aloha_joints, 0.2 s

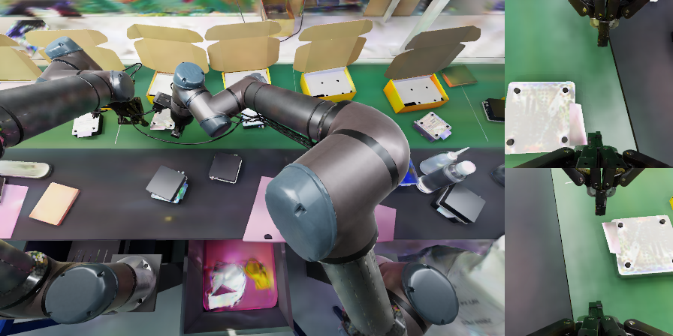R joints 128 -45 73 -135 -73 145, 511 284 65, 3 39 -92, 97 -22 -6, 0. L joints 88 -68 103 -119 -108 -78, 549 425 70, -12 -29 -95, -97 22 6, 1. Camera 72 5 750, 39 0 -92, 0 -100 0
[1.541, -1.185, 1.805, -2.069, -1.877, -1.356, 0.01, 2.238, -0.780, 1.272, -2.351, -1.280, 2.528, 0.00]

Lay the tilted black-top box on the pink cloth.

[1.525, -1.229, 1.846, -2.045, -1.867, -1.347, 0.00, 2.250, -0.831, 1.339, -2.366, -1.281, 2.569, 0.00]
